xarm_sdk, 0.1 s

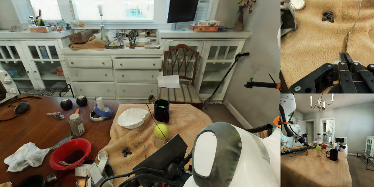R 485 295 68, 62 -37 -69, -39 -91 14, 5. Camera 382 530 511, 46 -73 -51, -85 -53 -1
arm.set_servo_cartesian([485.3, 295.4, 68.1, 168.9, -45.4, -15.3])
arm.set_gripper_position(52)

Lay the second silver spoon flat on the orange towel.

arm.set_servo_cartesian([484.0, 295.4, 54.3, 169.9, -43.8, -15.1])
arm.set_gripper_position(0)
